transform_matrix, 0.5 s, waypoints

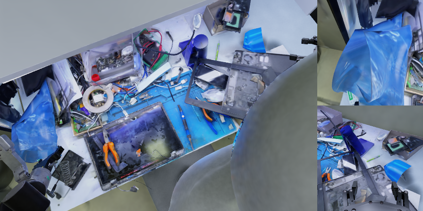R 254 -425 261, 74 34 -58, 41 -91 -3, 69. L 321 453 81, 54 7 -84, 23 -97 6, 67. Camera 129 123 819, 26 -12 -96, -43 -90 0
right matrix: 0.538 0.405 0.739 0.254 0.214 -0.914 0.345 -0.425 0.815 -0.027 -0.578 0.261; gripper: 0.069
left matrix: 0.810 0.226 0.541 0.321 0.224 -0.972 0.070 0.453 0.542 0.065 -0.838 0.081; gripper: 0.067

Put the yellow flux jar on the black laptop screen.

left matrix: 0.817 0.428 0.385 0.329 0.388 -0.904 0.182 0.491 0.426 0.000 -0.905 0.045; gripper: 0.068
